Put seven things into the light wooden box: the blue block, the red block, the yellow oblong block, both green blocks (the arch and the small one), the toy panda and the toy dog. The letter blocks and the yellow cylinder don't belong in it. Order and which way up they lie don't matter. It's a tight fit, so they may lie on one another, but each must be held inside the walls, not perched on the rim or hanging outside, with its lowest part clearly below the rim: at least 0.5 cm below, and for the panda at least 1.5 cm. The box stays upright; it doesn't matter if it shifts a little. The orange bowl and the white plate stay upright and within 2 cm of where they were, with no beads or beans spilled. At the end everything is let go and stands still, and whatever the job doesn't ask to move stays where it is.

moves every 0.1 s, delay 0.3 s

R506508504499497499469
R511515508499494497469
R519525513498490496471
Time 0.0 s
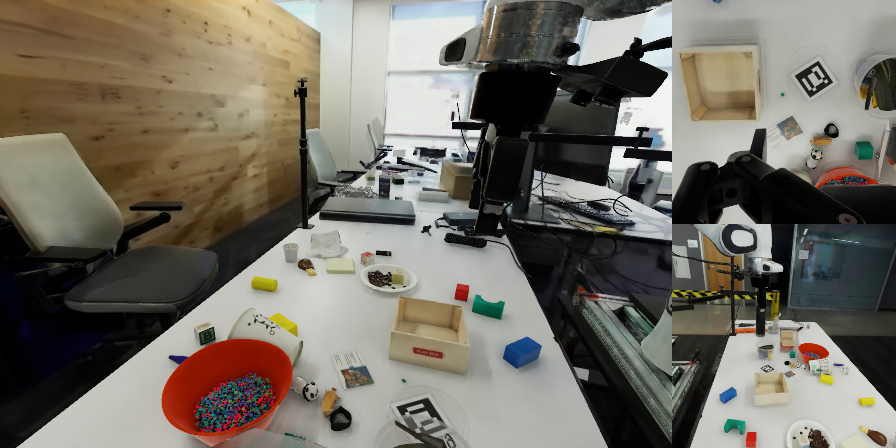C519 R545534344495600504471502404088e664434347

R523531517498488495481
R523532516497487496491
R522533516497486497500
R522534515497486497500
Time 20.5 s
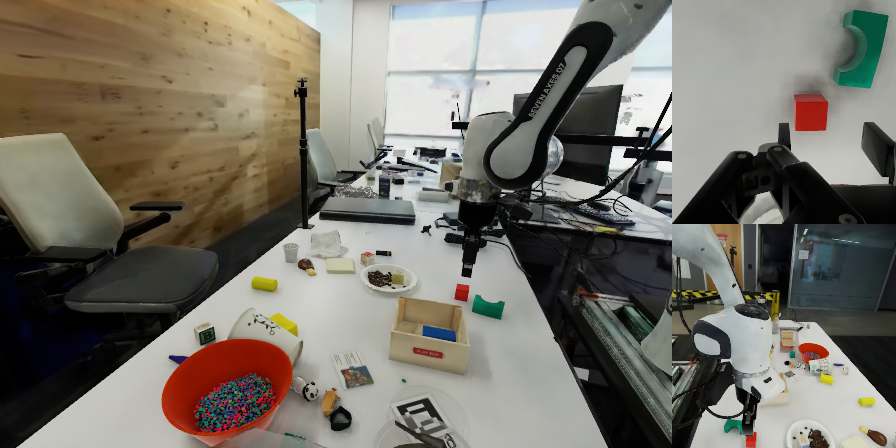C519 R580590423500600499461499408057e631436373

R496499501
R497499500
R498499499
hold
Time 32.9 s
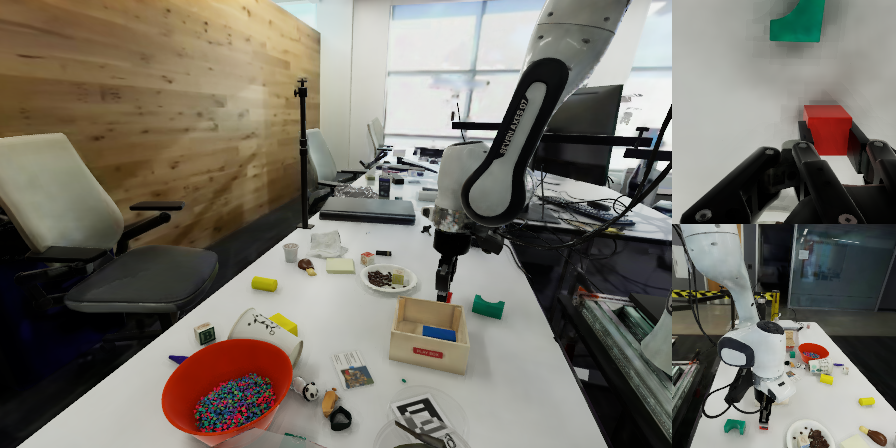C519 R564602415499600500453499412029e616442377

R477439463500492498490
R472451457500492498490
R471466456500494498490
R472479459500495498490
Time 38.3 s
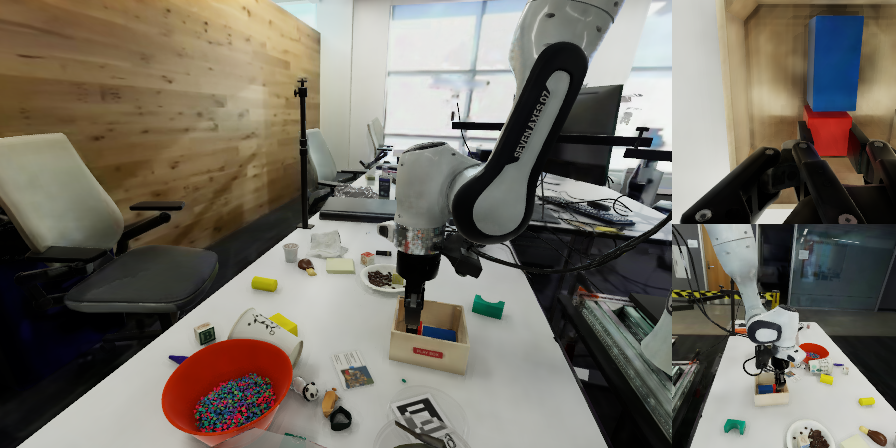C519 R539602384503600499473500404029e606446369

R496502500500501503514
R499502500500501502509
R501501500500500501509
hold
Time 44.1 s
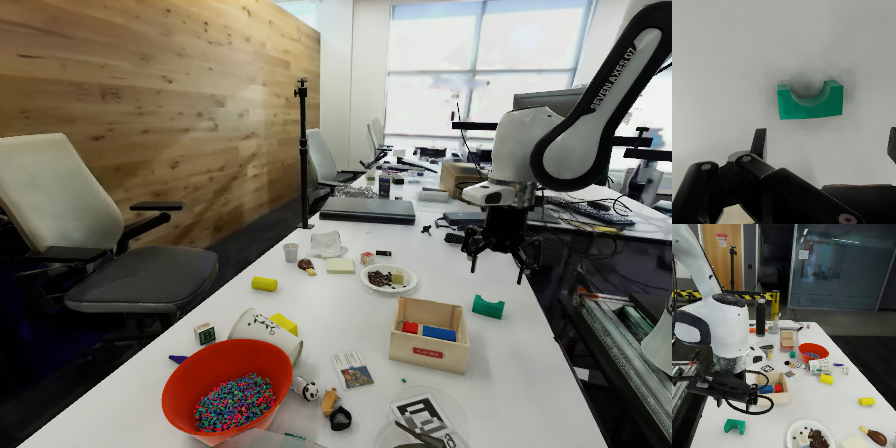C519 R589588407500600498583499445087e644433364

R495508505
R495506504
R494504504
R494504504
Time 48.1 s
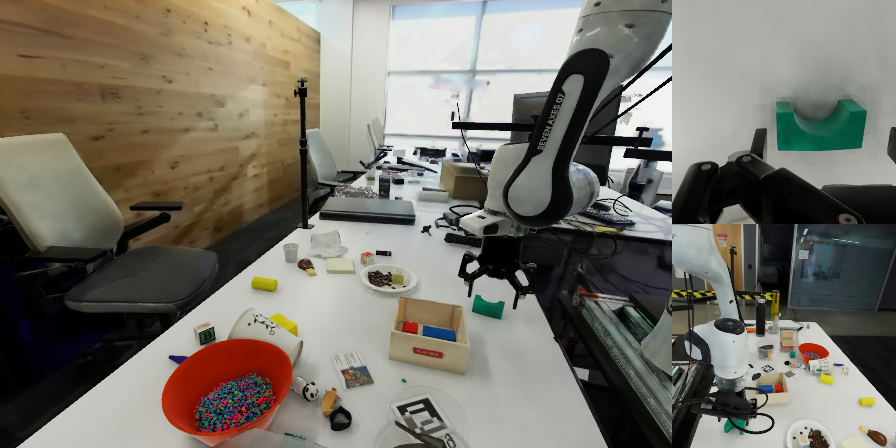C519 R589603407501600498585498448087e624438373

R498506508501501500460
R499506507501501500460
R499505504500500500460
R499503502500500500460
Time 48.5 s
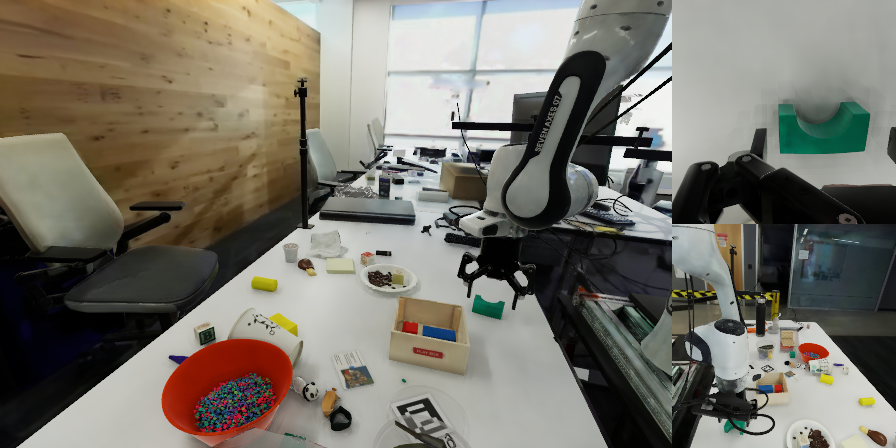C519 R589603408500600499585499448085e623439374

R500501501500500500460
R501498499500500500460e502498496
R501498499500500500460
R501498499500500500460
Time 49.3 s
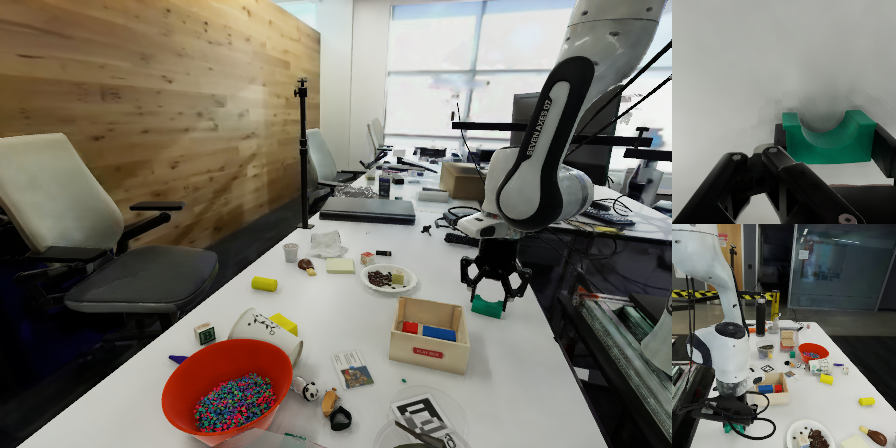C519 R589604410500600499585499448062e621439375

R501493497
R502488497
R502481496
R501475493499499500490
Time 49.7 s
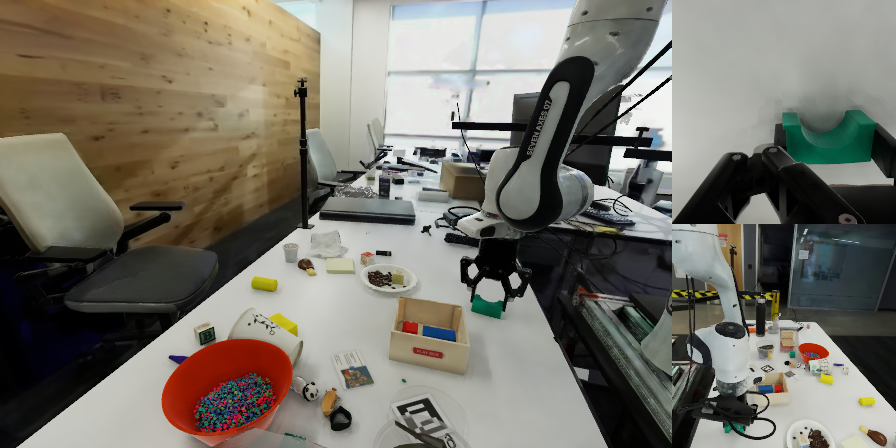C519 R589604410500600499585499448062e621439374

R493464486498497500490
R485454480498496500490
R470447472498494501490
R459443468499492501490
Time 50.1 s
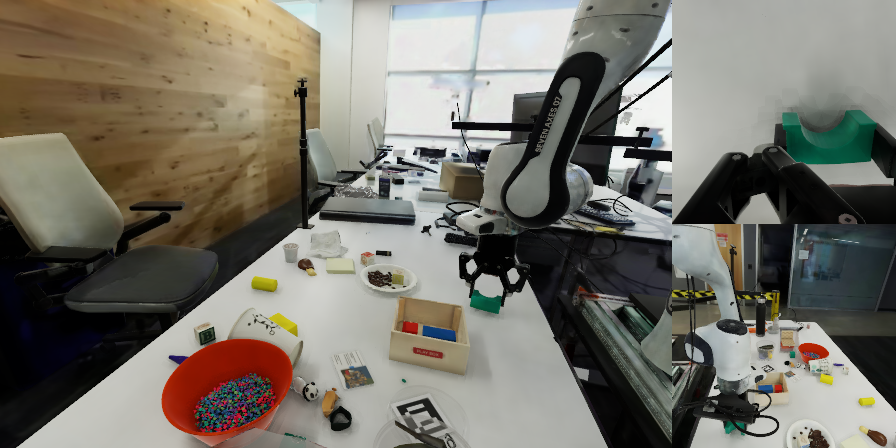C519 R588601411501600501587499450062e626437372

R455453469499492501490
R456464472500493500490
R461476476500494498490
R474486483500496497490
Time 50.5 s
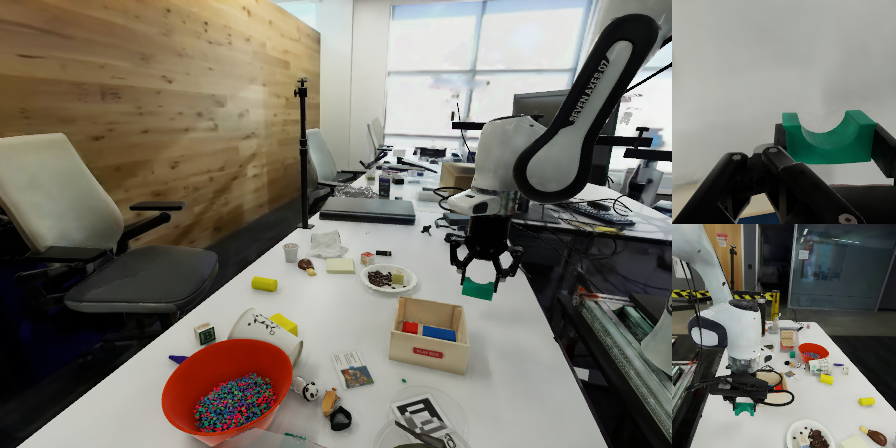C519 R576587404499600499591501458062e636434367

R473492485500497497490
R473497486500497497490
R472500486500497497490
R474502486499498496490
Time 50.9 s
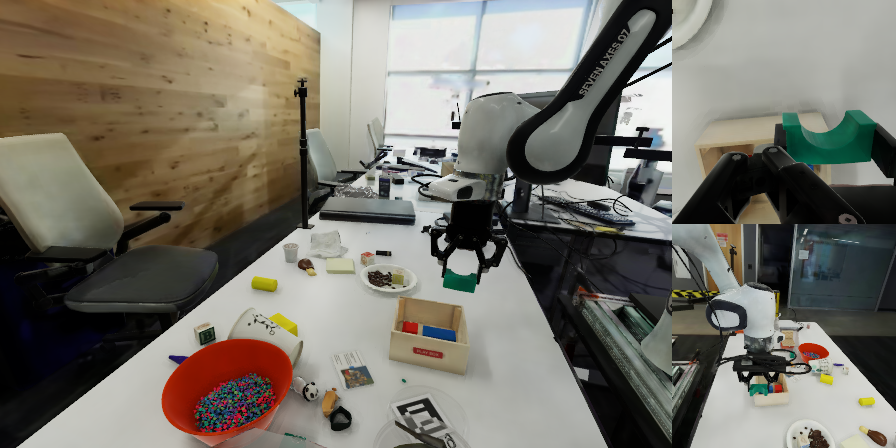C519 R564581398498600500594502465062e638433364

R479503489499499496490
R484505491499499497490
R488506493500500497490
R491507494
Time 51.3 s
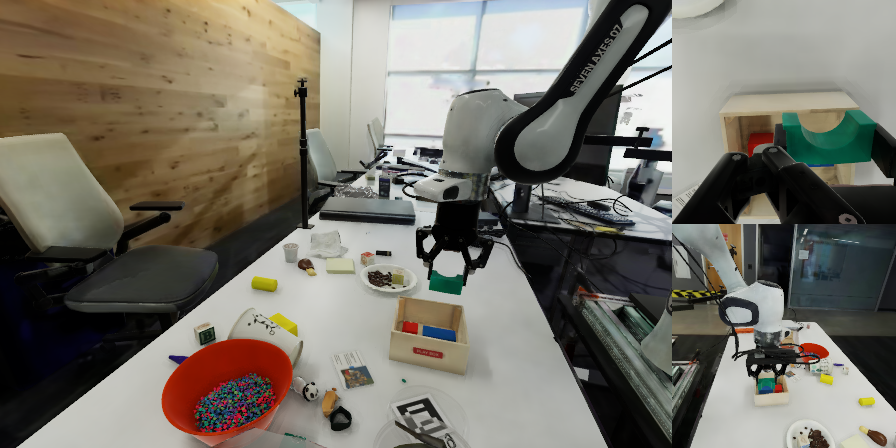C519 R555581394498600500595502470062e634434364

R492506495500500497490
R492505496
R492505496
R492505496499501499490
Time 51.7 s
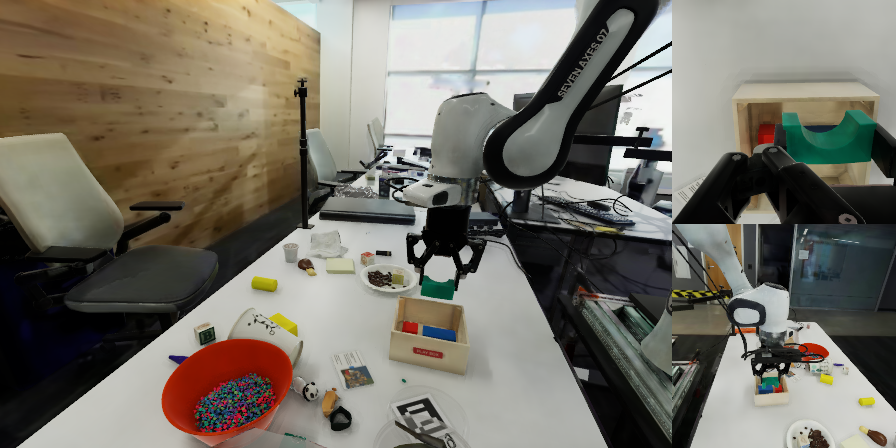C519 R552583392499600500596501473062e629435364

R494504496
R496502497
R497501499
hold
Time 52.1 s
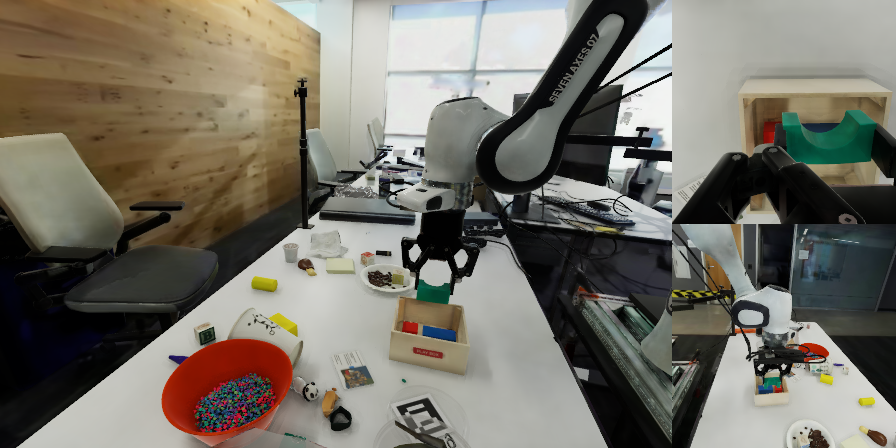C519 R550585391500600500596500473062e626436364

hold
hold
hold
hold
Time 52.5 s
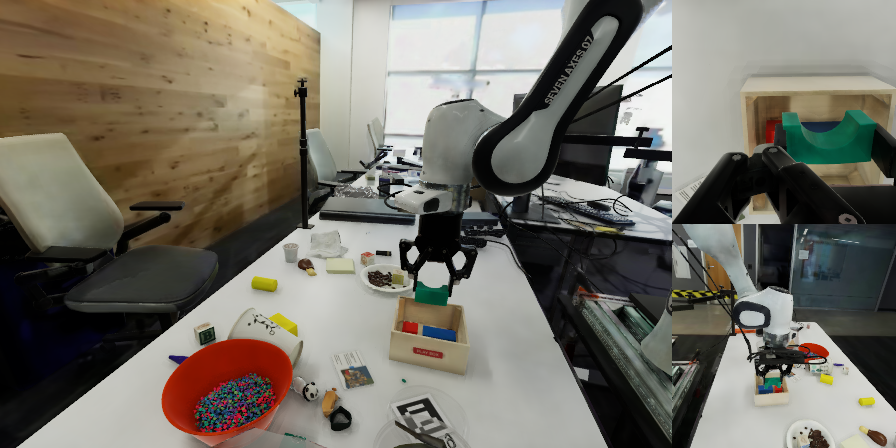C519 R549585391500600499596500473062e625436364

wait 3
R502507501
R502514500
R501520500
R499525501
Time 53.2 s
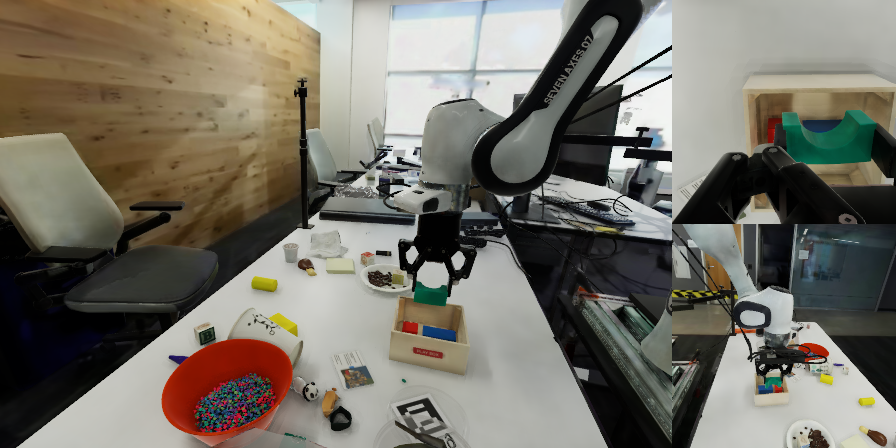C519 R549585391500600499596500473062e624437364

R498526502
R497526503
R497519503
R496516503
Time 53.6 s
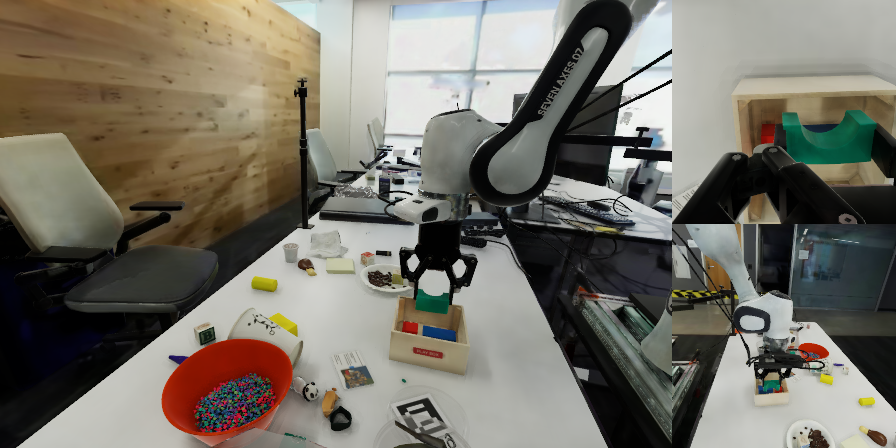C519 R550591390502600499596498471062e620438365

R496514503
R496511503501498502490
R497511503501498501490
R497510503
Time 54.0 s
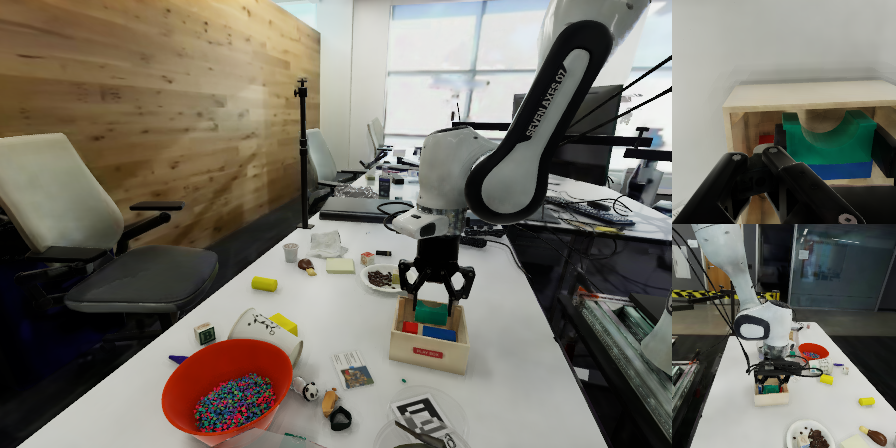C519 R550596390502600499596498471062e615441366

R497510503
R497509503501498502490
R498509503501498502490
R498507503501498502490
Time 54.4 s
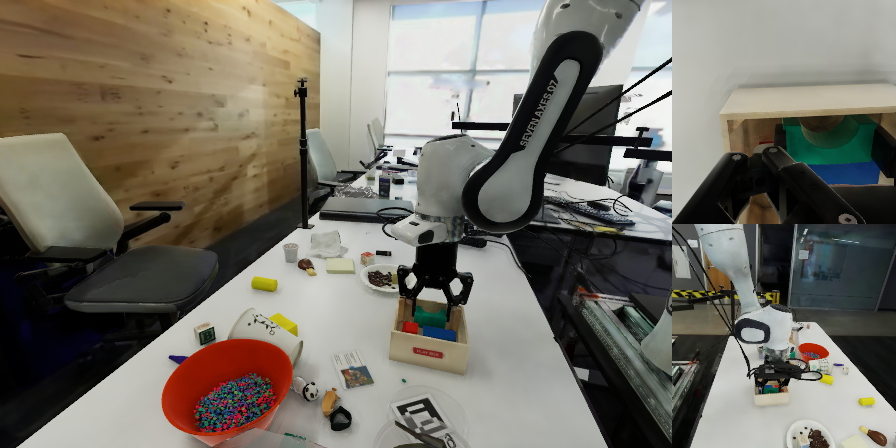C519 R550599390503600499596497471062e612442367

R498504502
R498502502
R497500502
R498500502
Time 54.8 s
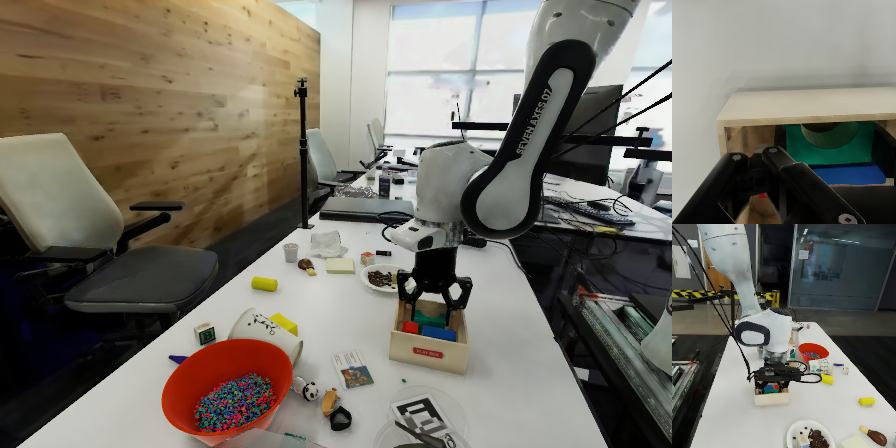C519 R550602390503600499596497471062e610443367

R498500503
R499500502501498502514
R500500501500499501507
R501500500500500500507
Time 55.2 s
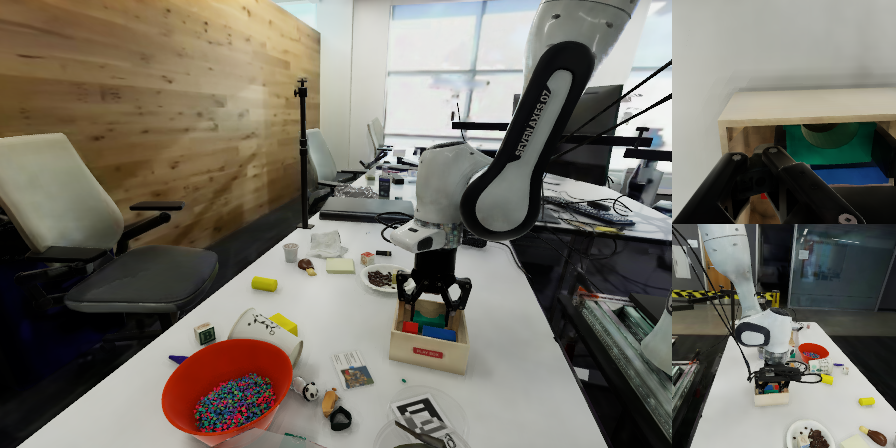C519 R549602391502600499596498472062e609443367

R502500500
R502500499
R502500499
R502500499
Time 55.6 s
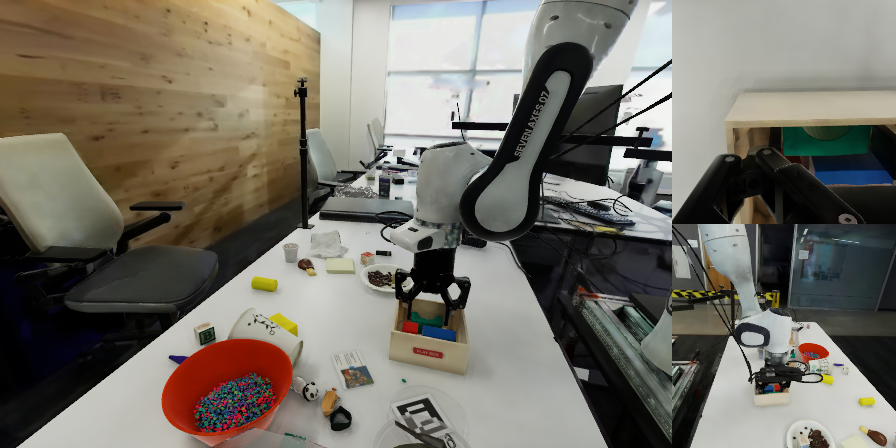C519 R549602391501600500596499472068e609443367

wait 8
R501495500
R502490499
R503484499
R504479499
R505471499
R506465499
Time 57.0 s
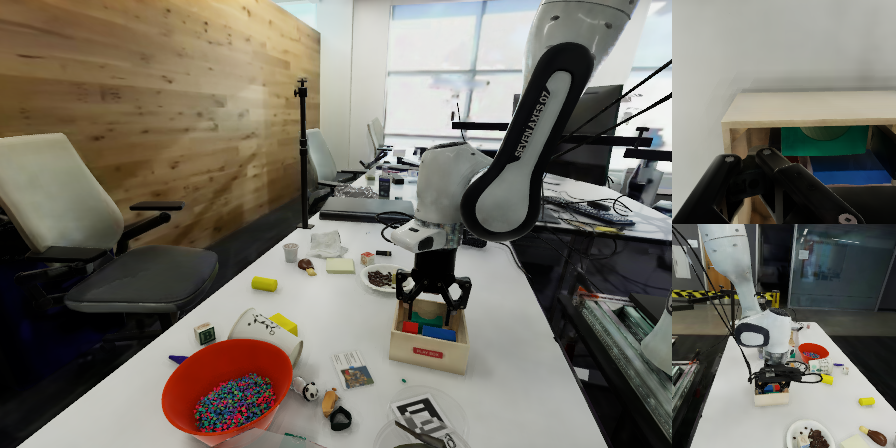C519 R549601391501600500596499472068e610443367

R494456498500502498500
R482450497500505498500
R469458496500507498519
R460468498500508498519
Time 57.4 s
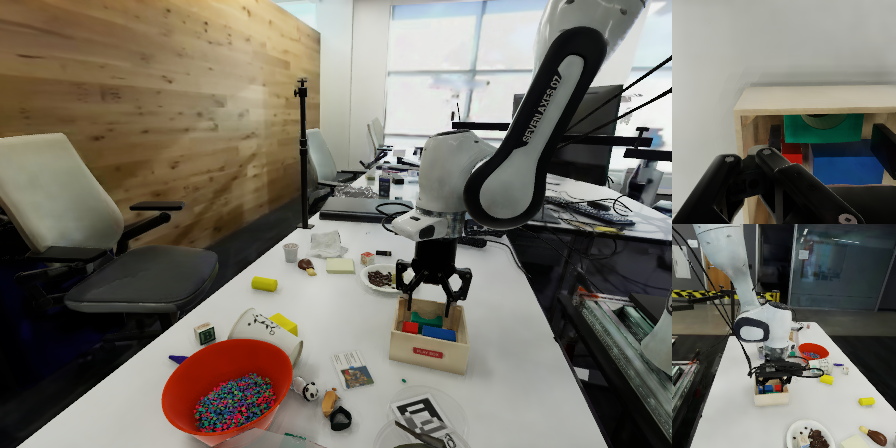C519 R548594391499600500596501472068e616440366

R456480499500509498516
R453490501500509497507
R451497501500509496500
R449501501500509496500
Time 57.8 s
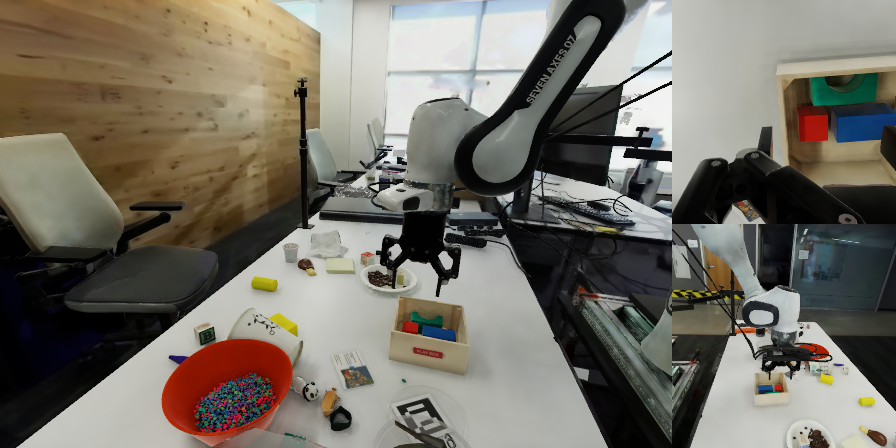C519 R538583390497600499593502464088e619438364

R447503501500509496500
R446504500500509496500
R446504500500509496500
R446504500500509496500
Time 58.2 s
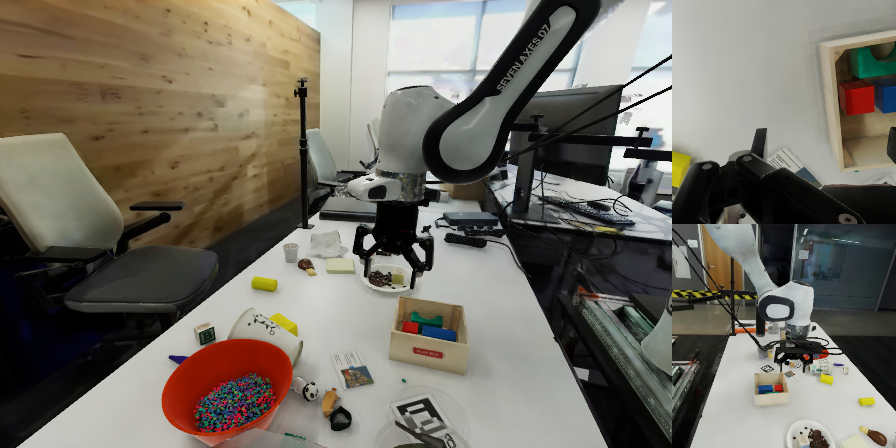C519 R524580389497600499590503456087e613441364

R446504500499509496500
R445504500499509496500
R445505500499509496500
R444506499499509496500
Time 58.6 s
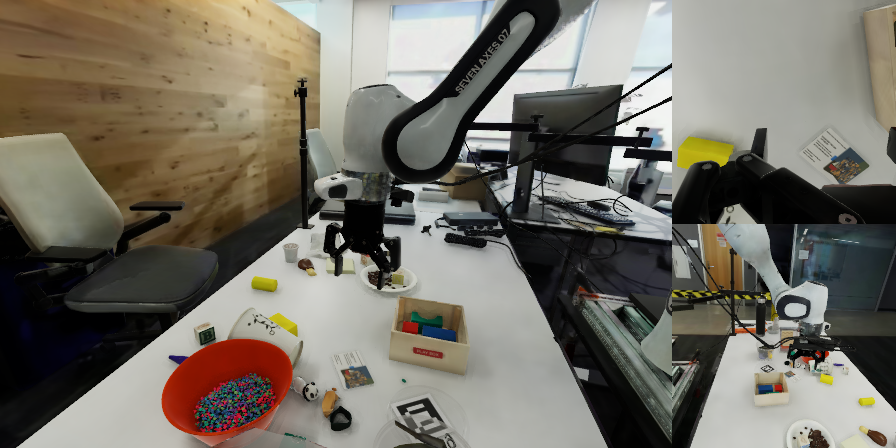C519 R509580389497600500586502448087e604447365

R444507499499509497500
R447512499500509497500
R452515500500509497500
R459516500500508497500e467538505
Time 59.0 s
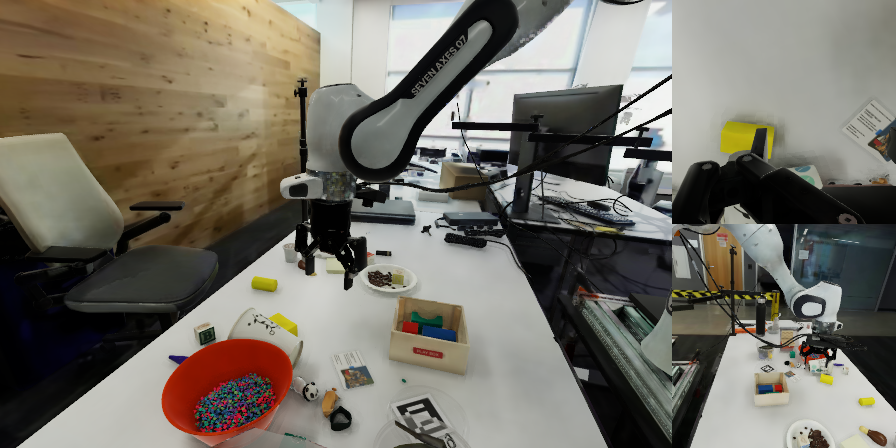C519 R495580389498600499581501441087e595454365

R465515501500507497500e472535505
R473511502500505497500
R481511504500504496500
R487511505500503496500
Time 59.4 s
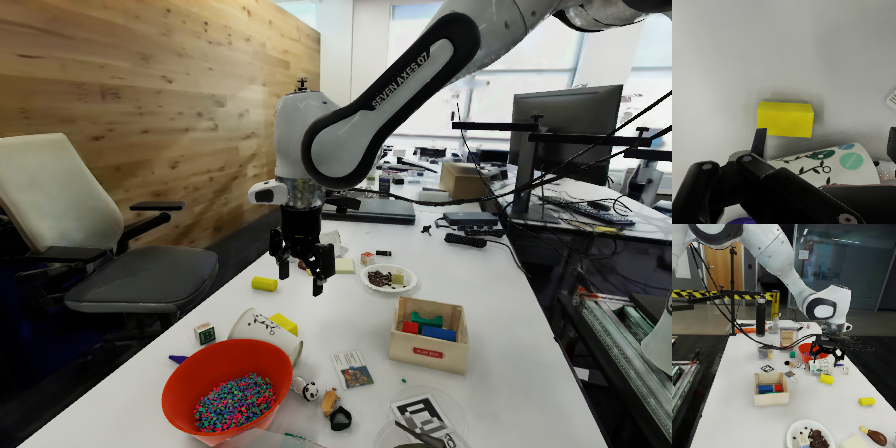C519 R482584388497600499576502435087e587462365

R491512505500503497500
R493511504500503497500
R494511504500503497500
R493510503500503497500
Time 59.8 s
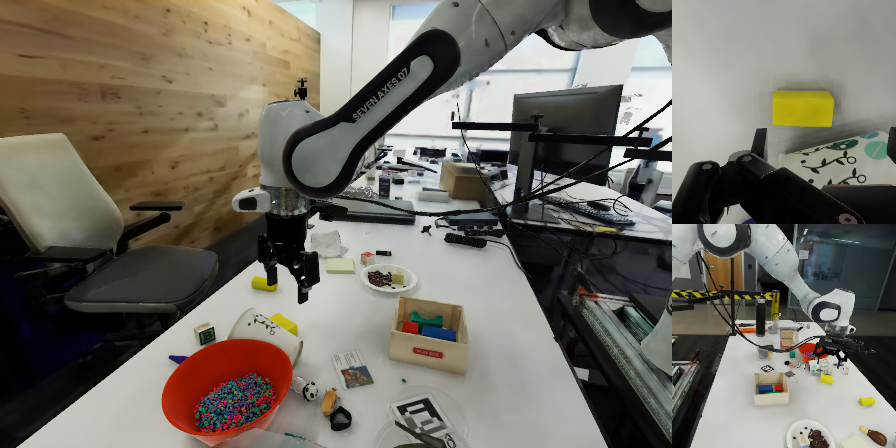C519 R478587388498600499574501433087e583467366

R493510503500503497500
R495508503500502498500
R497505503
R498502502
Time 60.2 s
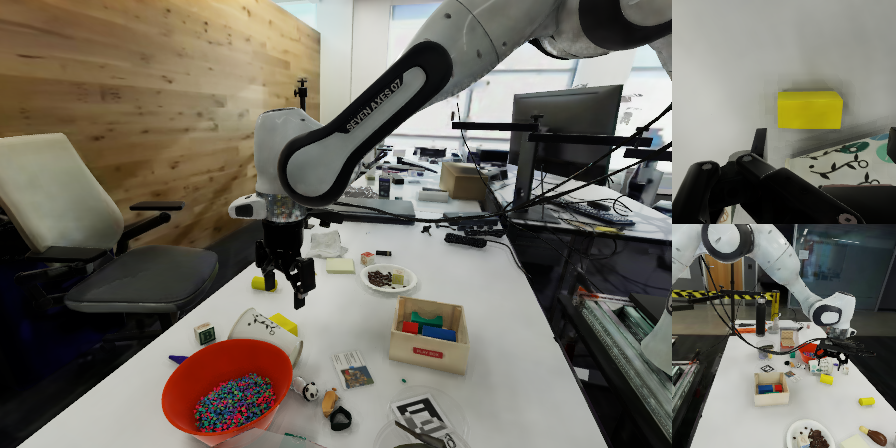C519 R476590388498600500573501431087e582469366

R498501502
R498501502
R499501502
R500501502
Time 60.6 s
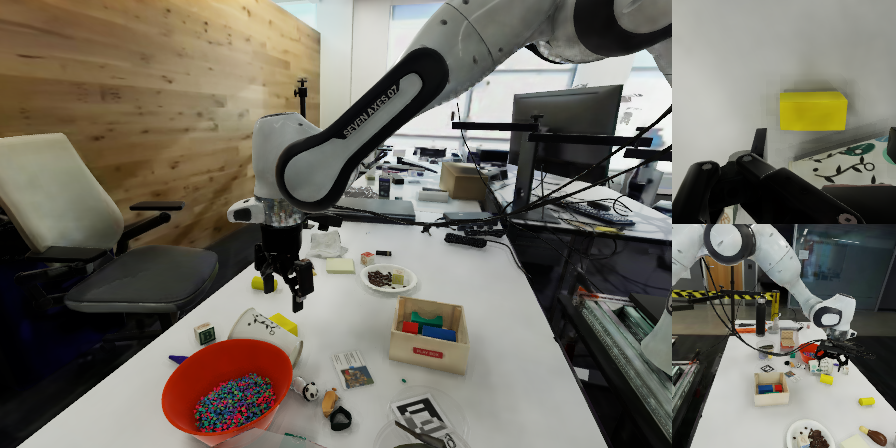C519 R476591388498600500572501431087e581471366

R500501502
hold
hold
hold
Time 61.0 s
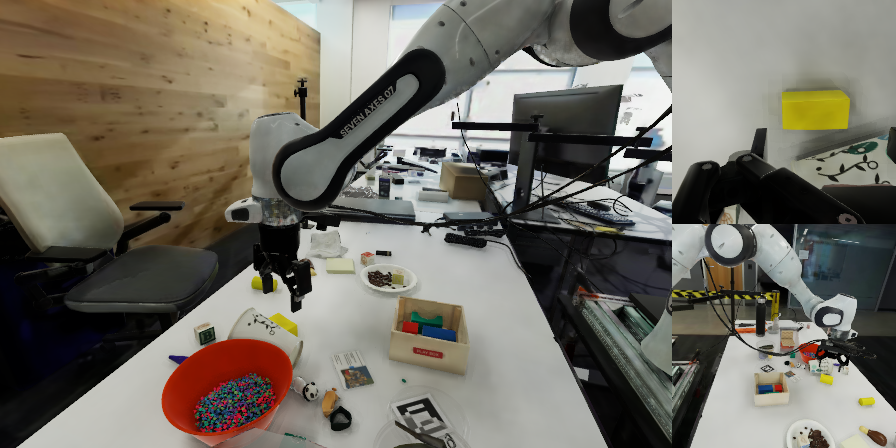C519 R476591388500600499572500430087e580472366

hold
hold
hold
hold
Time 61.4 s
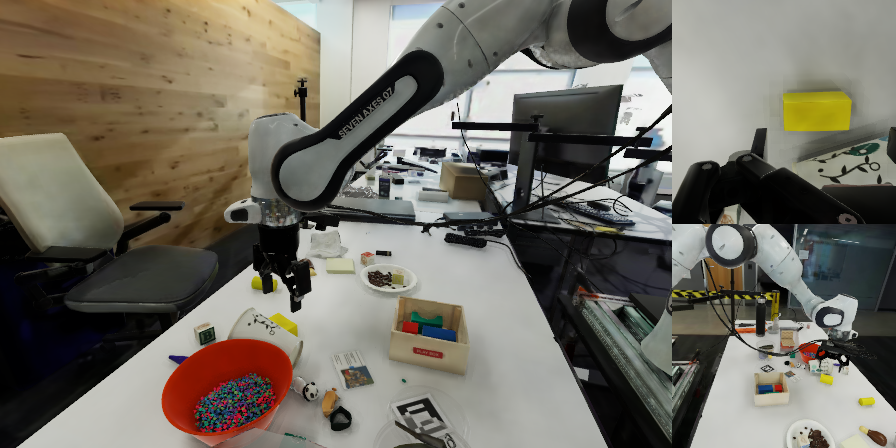C519 R475591388500600499572500430087e580472366

R500506500
R500513500
R499519500500499500500
R498523501
R495522501
R494521502
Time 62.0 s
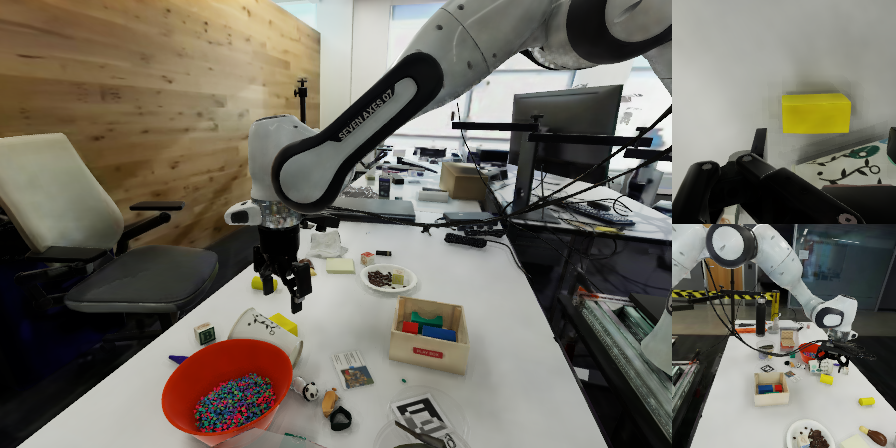C519 R476593388501600499572499430087e579473367

R492518502
R492516502500499503500
R492514502500499503500
R492512502500499503500
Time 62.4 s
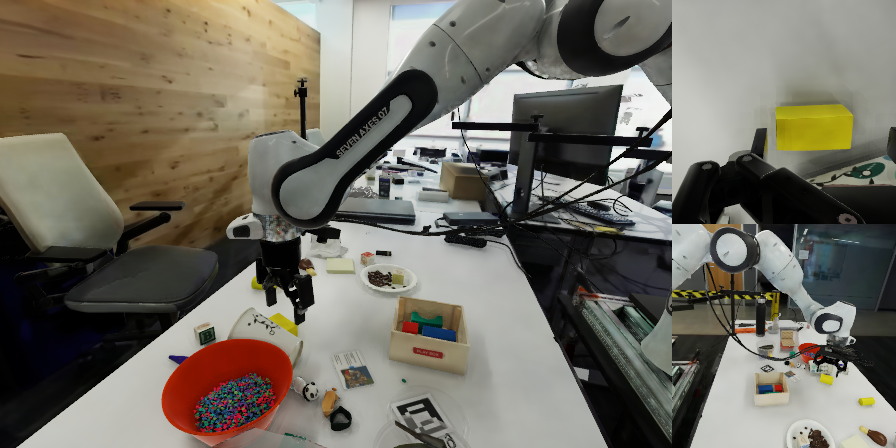C519 R477599388503600499572497431087e578476367

R492510502500499503500
R492508501500499503500
R492506501500499504500
R492504501500499504500
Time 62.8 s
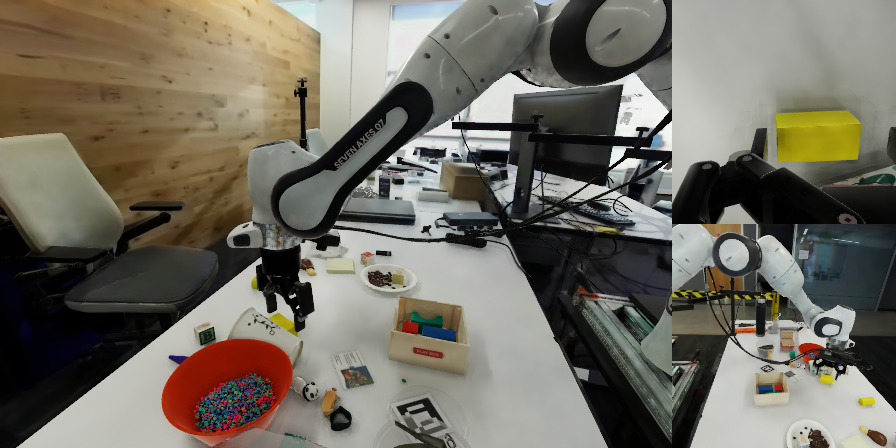C519 R477603388504600499572497430087e577478367

R493503501500499504500
R493502501500499503500
R494502501500499503460
R495502501500499503460
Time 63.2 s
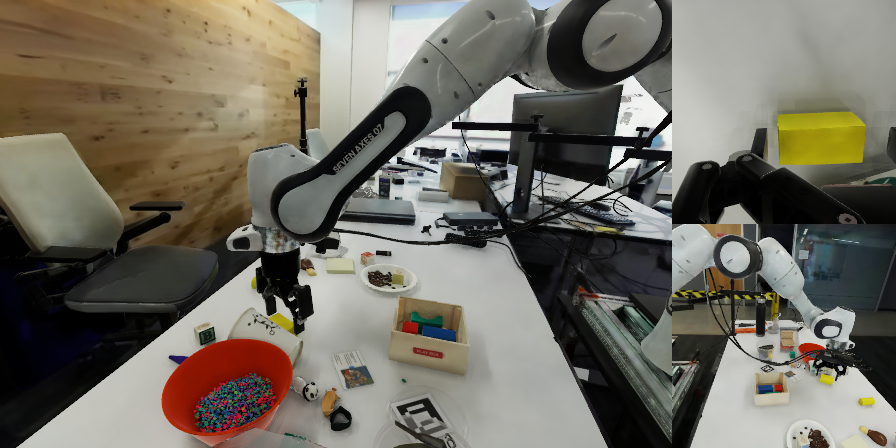C519 R477604388503600499572497430087e576479367

R497502501500499502460
R499501500500499501460
R501500499500499500460
R501500499500499500460
